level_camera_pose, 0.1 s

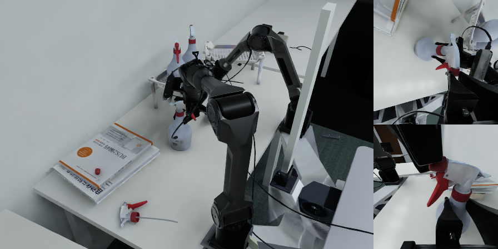R -22 713 946, -54 28 -79, -82 1 57, 35. L 21 627 920, 1 85 53, 23 -51 83, 14. Camera 834, 0 62 79, 100 0 0
R494678487446528421418501557035 L505657480501585553523449583014

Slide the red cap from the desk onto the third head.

R494678487446528421418501557000 L505657481496584554526448582007
